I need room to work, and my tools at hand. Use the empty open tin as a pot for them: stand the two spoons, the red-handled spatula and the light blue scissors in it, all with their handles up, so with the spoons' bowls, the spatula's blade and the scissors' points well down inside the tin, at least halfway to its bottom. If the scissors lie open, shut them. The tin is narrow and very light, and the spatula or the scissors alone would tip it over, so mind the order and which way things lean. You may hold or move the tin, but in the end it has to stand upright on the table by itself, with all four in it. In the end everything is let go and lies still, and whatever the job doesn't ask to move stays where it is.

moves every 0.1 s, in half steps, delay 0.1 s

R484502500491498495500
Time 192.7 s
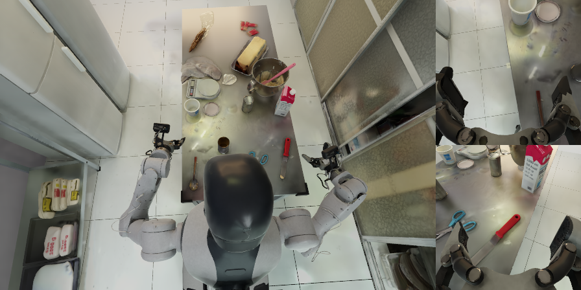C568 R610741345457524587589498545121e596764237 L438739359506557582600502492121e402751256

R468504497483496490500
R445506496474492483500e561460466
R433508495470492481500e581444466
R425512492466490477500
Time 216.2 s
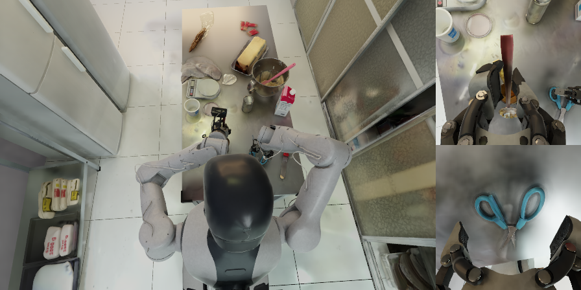C568 R555788350500600500592500460121e589665309 L502735375514561578599496485011e425728304

L507496513512488495490
L505496512510490497490
L505498508506494497490
L499496508510492497490e526534483
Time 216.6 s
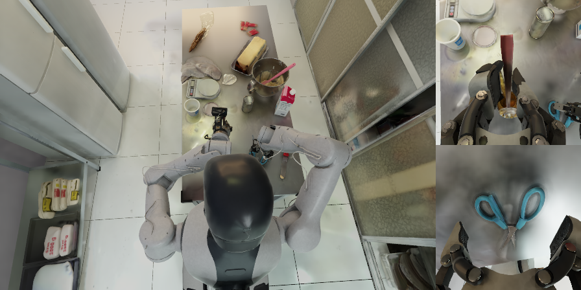C568 R555788350500600500592500460121e589665309 L503734378510555583600495492011e431734301

L495494513516486496490e536546476
L499500508516486496490
L501500506512490497490
L500502502504496500490e521522486
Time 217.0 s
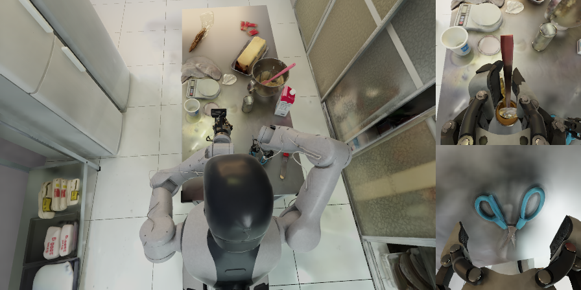C568 R555788350500600500592500460121e589665309 L502733380502545589600494500011e436740298

Le515514490
hold
hold
hold
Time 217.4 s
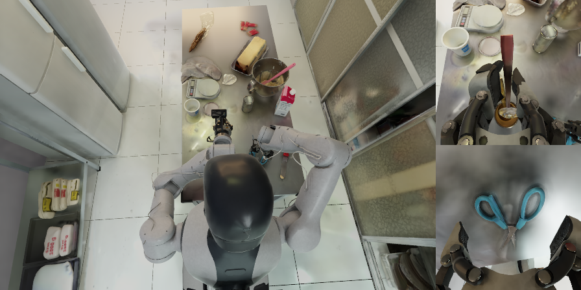C568 R555788350500600500592500460121e589665309 L502733380502545589600494501011e438743296

hold
L498514502
L498530502
L497552494e517550454
L499564486e522562439
L502574478
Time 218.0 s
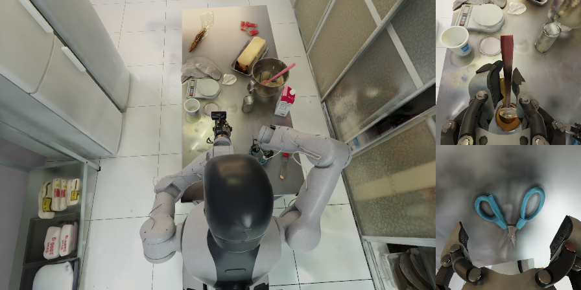C568 R555788350500600500592500460121e589665309 L502741380502545589600495501011e439749291

L500564480
L501540486e519536452
L501534490e529536449
L501534490
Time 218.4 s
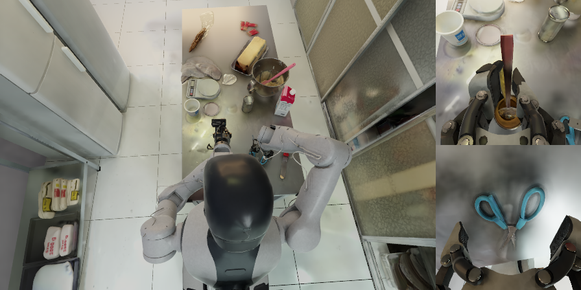C568 R555788350500600500592500460121e589665309 L502750377502545590600494500011e442756281

L499534490
L499526494e524522459
L500524496e534524454
L500524496
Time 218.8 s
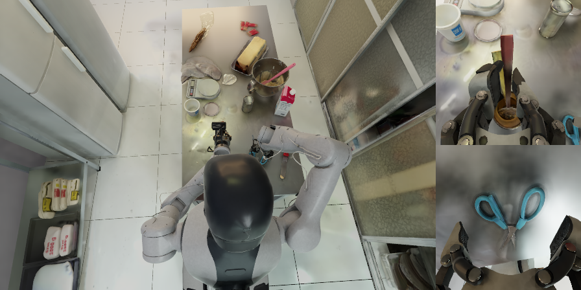C568 R555788350500600500592500460121e589665309 L502756376502545589600494500011e446760274

L498518498
L500514498e523512472
L500514498e529512467
L500514496
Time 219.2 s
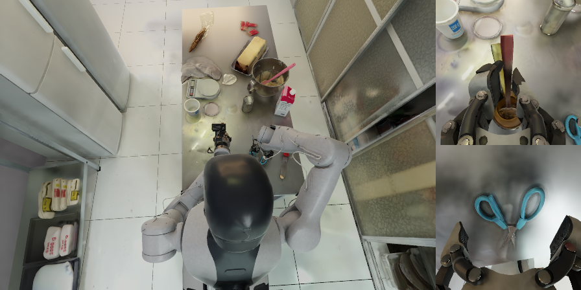C568 R555788350500600500592500460121e589665309 L502759375502545589600494500011e449762269

L500510498
L500506500
L500504500e515504486
Le515504486
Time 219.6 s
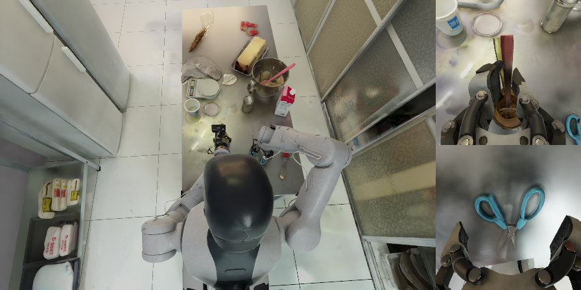C568 R555788350500600500592500460121e589665309 L502760375502545589600495500011e451763267

hold
hold
hold
hold
L500500500500500500525
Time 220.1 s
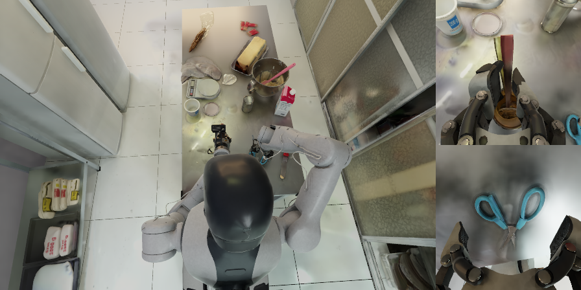C568 R555788350500600500592500460121e589665309 L502760375502545589600494501011e452764266

L500500500500500500525
L500500500500500500519
hold
hold
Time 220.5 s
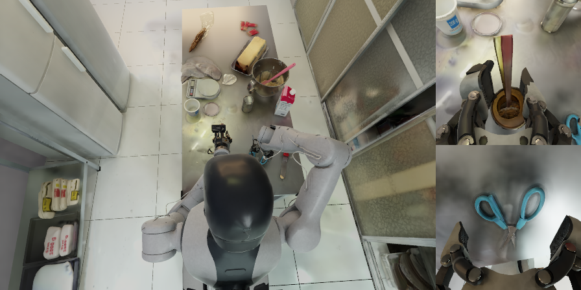C568 R555788350500600500592500460121e589665309 L502760375502545589600494501034e452764265

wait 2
L498488476
L495476454498502500500
R500502500 L482472445496506500500
R500506500 L464470447496508502500e477510468
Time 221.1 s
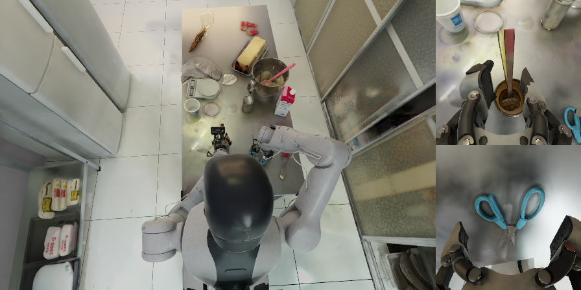C568 R555788350500600500592500460121e589665309 L500756368504547588600494499034e450765263

R500508500 L457472452496506502500e478510466
R498512500 L446478463496504500500
R498514500 L437480474496504502500
R498516500 L432482479496504502500
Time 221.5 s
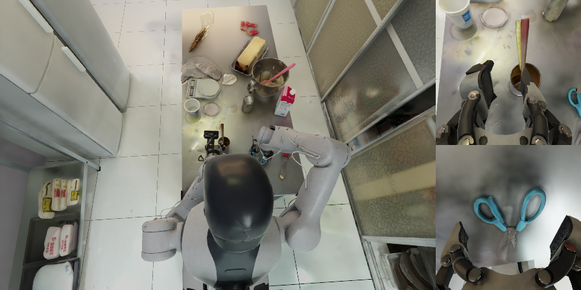C568 R555790350500600500592500460121e588666310 L490752360506550587600496495034e445766258

R496516500 L432482483e469504475
R496516500 L426486485498502502500e471502475
R496514500502502500500 L428490487496504502500
R496512500 L427488491
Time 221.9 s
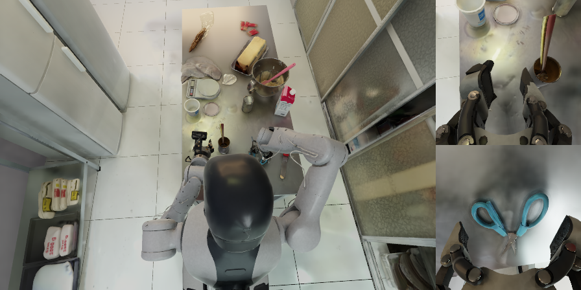C568 R555793350500600501591500459121e588668311 L476749357509552585600498491034e437766254

R496510498 L427488493498502502500
R498508498 L433490495
R498506500 L453492497498500500500
R498502502 L464496498496502500500
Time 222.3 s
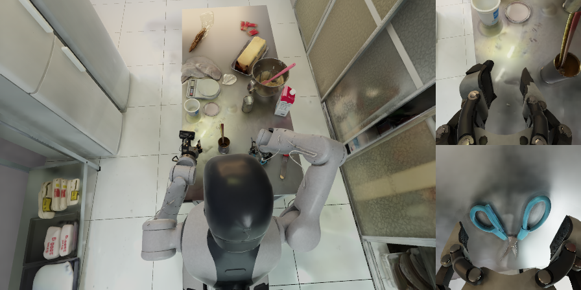C568 R555795350500600501591500459121e588669312 L464747357510553584599498490034e430765252

R498502502 L466496497
L464494500498502502500
L472496499e466490501
L478496498e464488502
